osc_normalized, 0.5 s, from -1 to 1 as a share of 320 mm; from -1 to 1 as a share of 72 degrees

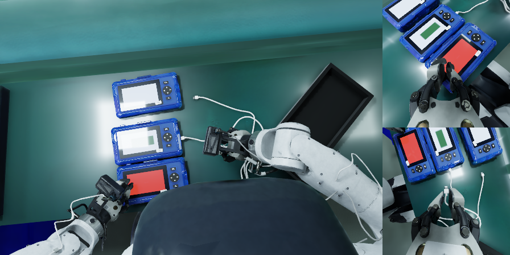R 292 -63 117, 18 65 -74, 96 -28 -1, 10. L 202 198 56, 61 -54 -57, -67 -74 -1, 0. Camera 190 13 1036, 17 -2 -99, -10 -100 0

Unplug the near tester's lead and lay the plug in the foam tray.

[0.239, -0.259, 0.212, 0.023, -0.009, -0.412, 1.00, 0.000, 0.000, 0.000, 0.000, 0.000, 0.000, 1.00]
